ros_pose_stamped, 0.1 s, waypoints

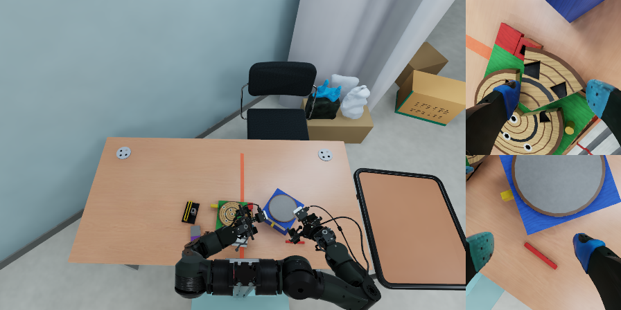R 235 -235 187, 47 32 -82, 57 -82 1, 71. L 293 -38 63, 43 -18 -89, -86 -38 -34, 59. Camera -84 30 1320, 51 1 -86, 1 -100 0
right_pose: {position: {x: 0.2349, y: -0.2352, z: 0.1866}, orientation: {x: -0.911, y: -0.284, z: -0.287, w: 0.086}}
right_gripper: {position: 0.0714}
left_pose: {position: {x: 0.2930, y: -0.0380, z: 0.0630}, orientation: {x: -0.797, y: 0.555, z: -0.234, w: 0.052}}
left_gripper: {position: 0.0586}

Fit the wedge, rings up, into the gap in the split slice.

right_pose: {position: {x: 0.2348, y: -0.2350, z: 0.1865}, orientation: {x: -0.911, y: -0.280, z: -0.289, w: 0.088}}
right_gripper: {position: 0.0710}
left_pose: {position: {x: 0.2906, y: -0.0213, z: 0.0623}, orientation: {x: -0.779, y: 0.537, z: -0.299, w: -0.126}}
left_gripper: {position: 0.0174}
